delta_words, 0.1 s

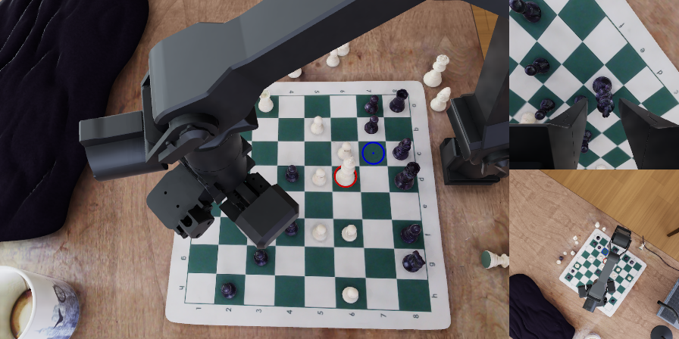R -71 515 175, 0 100 0, -68 0 73, 30. Camera 578, -8 93 37, 100 8 0

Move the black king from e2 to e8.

R down 5 cw 1 close 1
